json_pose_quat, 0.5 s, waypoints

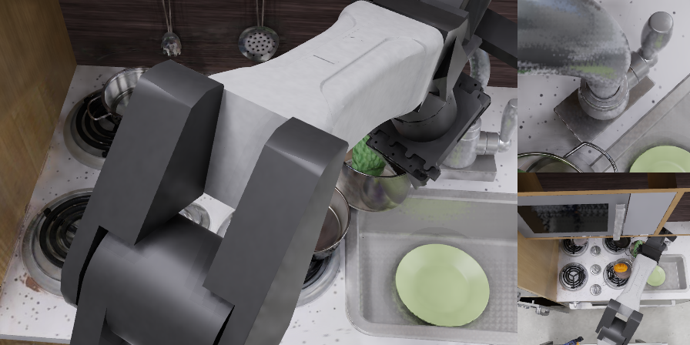R 421 -240 56, 37 -33 -87, -66 -75 1, 19. Camera -5 -118 607, 60 4 -80, 7 -100 0
{"arm": {"position": [0.421, -0.240, 0.056], "rotation": [0.093, 0.905, -0.340, 0.238], "gripper": 0.019}}

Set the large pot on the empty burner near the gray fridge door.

{"arm": {"position": [0.421, -0.242, 0.045], "rotation": [0.090, 0.909, -0.333, 0.234], "gripper": 0.000}}
